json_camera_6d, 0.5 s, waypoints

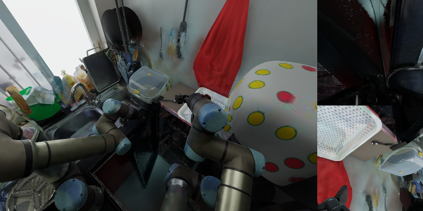R 149 -51 691, -3 -29 96, -100 3 -2, 88. L -103 77 928, 40 23 89, -72 -52 46, 0. Camera 1104, 0 -66 -75
{"right": {"position": [0.149, -0.051, 0.691], "rotation": [0.017, 0.956, 0.293, -0.999, 0.025, -0.024], "gripper": 0.088}, "left": {"position": [-0.103, 0.077, 0.928], "rotation": [-0.565, 0.824, 0.039, -0.722, -0.517, 0.460], "gripper": 0.000}}

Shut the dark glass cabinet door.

{"right": {"position": [0.149, -0.051, 0.691], "rotation": [0.017, 0.956, 0.293, -0.999, 0.025, -0.024], "gripper": 0.088}, "left": {"position": [-0.075, 0.085, 0.919], "rotation": [-0.564, 0.825, 0.040, -0.723, -0.516, 0.460], "gripper": 0.000}}
